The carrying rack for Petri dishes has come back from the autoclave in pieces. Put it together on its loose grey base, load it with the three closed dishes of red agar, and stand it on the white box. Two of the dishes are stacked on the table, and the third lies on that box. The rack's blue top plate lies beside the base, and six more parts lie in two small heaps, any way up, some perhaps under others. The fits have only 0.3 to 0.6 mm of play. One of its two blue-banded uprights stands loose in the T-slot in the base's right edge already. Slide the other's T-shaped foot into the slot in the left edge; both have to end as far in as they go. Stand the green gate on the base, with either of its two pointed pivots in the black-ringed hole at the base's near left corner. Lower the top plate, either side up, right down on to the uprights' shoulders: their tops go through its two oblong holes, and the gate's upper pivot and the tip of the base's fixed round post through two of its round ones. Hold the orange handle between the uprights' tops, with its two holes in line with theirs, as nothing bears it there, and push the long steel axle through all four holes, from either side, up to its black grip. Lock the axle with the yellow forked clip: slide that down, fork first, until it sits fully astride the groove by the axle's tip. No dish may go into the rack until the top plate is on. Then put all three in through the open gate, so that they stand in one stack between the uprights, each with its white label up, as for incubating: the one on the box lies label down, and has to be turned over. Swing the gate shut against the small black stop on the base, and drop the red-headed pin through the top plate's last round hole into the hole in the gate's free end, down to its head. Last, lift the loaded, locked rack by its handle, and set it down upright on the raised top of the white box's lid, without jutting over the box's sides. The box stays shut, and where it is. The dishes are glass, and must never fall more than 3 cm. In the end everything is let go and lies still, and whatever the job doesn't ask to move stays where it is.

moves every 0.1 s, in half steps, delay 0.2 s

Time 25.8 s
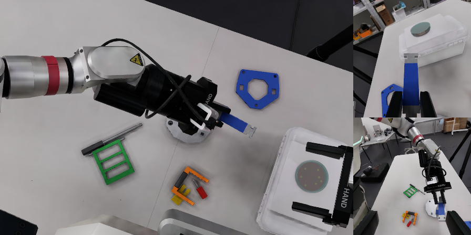C581 R547669251409534525531514594089e592664174 L525720290589543483470526408022e420656281

L486498634451420498490e497510492
L470508625448422497490e497510492
L453520608446424498490e495510491
L439532592444426499490e495508491
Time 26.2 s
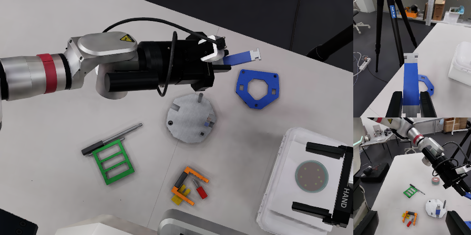C581 R547669251409534525531514594089e592664174 L523719319587543524531490405022e419658280

L432540573442428499490e495508493
L430546553440432498490e495510491
L430548531437436497490e497510491
L433552513437440497490e497508492
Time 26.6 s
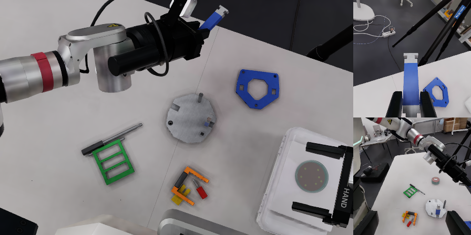C581 R547669251409534525531514594089e592664174 L509727335568558544573456447022e418659278

L440548494437444497490e497508492
L445544477439448496490e495508491
L455538463439452496490e495508491
L462532454439456496490e495508493
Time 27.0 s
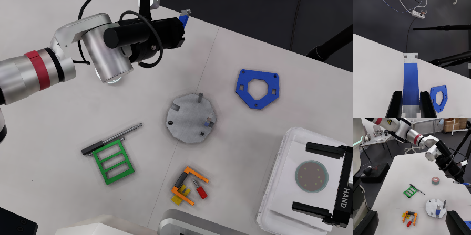C581 R547669251409534525531514594089e592664174 L495737335551578537582443506021e417661277

L473522448442460493490e495506493
L479516442445464494490e495506493
L487508439447468493490e495506493
L496498440449472493490e495506493
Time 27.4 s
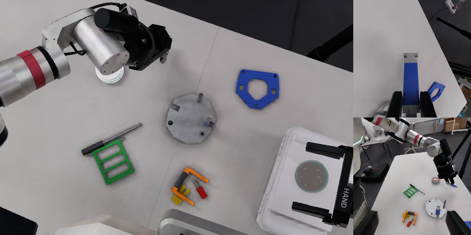C581 R547669251409534525531514594089e592664174 L488743323545588515571454553021e416662275

L499492443451474492490e497506492
L503484448455478493490e495506493
L504482452461482493490e496504495
L508478457465484491490e496504495
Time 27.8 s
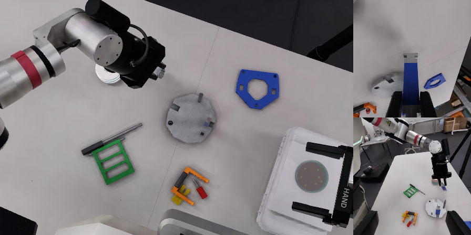C581 R547669251409534525531514594089e592664174 L487742311549587491557476579021e415663274

L506478462468488492490e496504495
L505478471472490493490e499502496
L506480475476492493490e499502496
L505484479482494496490e499502498
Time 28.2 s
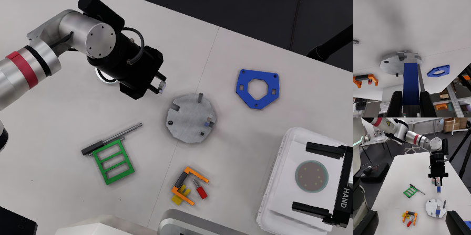C581 R547669251409534525531514594089e592664174 L488737303555580476548493588021e414664273

L505488485488496496490e499502498
L504492492493498498490e499502498
L501498497e502502499
hold
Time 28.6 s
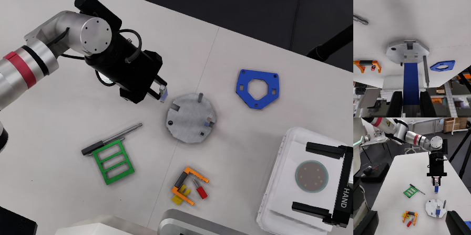C581 R547669251409534525531514594089e592664174 L489735300558576470545501589021e414664273

hold
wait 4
L503502503502500499490e505506496
L506510511506502498490e518520490
L507522514e533534480
